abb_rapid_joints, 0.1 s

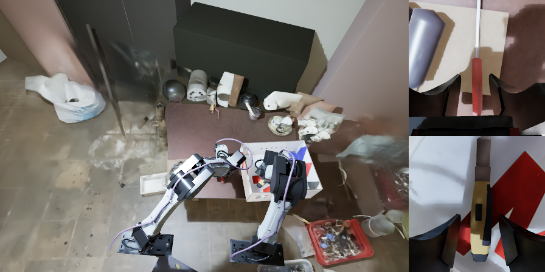R joints -9 120 47 13 17 26, 367 -317 21, 43 -37 -82, -65 -76 0, 58. L joints -45 139 87 -20 -30 -55, 380 -70 21, 55 16 -82, 28 -96 -1, 43. Camera -98 7 1093, 54 1 -84, 7 -100 3
T_ROB_R: MoveAbsJ [-9.3,119.5,47.2,13.0,17.2,26.5], vmax, fine, tool0;
T_ROB_R: g_MoveTo 57.9;
T_ROB_L: MoveAbsJ [-44.6,138.7,87.4,-20.1,-29.8,-55.4], vmax, fine, tool0;
T_ROB_L: g_MoveTo 42.7;

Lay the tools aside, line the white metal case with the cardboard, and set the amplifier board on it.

T_ROB_R: MoveAbsJ [-9.3,117.2,46.5,11.5,17.1,26.6], vmax, fine, tool0;
T_ROB_R: g_MoveTo 15.9;
T_ROB_L: MoveAbsJ [-44.7,139.0,87.6,-20.2,-29.9,-55.4], vmax, fine, tool0;
T_ROB_L: g_MoveTo 0.0;
